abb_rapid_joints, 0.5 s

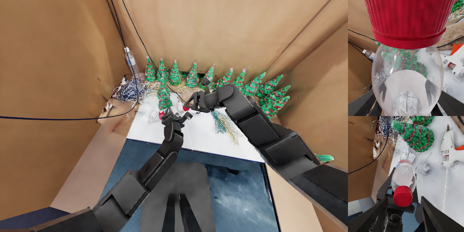R joints -24 26 37 -119 -72 -44 67, 479 -49 218, 21 70 -69, 20 -72 -67, 52. L joints -4 -3 -41 97 -51 19 -42, 500 32 143, 98 4 -20, -13 -68 -72, 59. Torso joints 27. Base. Camera 217 27 589, 50 0 -87, 0 -100 0
T_ROB_R: MoveAbsJ [-23.6,26.2,37.0,-118.8,-72.5,-43.7,67.4], vmax, fine, tool0;
T_ROB_R: g_MoveTo 52.4;
T_ROB_L: MoveAbsJ [-3.6,-3.5,-40.8,97.1,-50.7,18.9,-41.6], vmax, fine, tool0;
T_ROB_L: g_MoveTo 59.3;
Set_torso [26.8];
Set_base [0.0,0.0,0.0];

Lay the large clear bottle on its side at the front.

T_ROB_R: MoveAbsJ [-23.6,25.1,38.0,-117.0,-72.5,-42.9,66.2], vmax, fine, tool0;
T_ROB_R: g_MoveTo 52.8;
T_ROB_L: g_MoveTo 53.1;
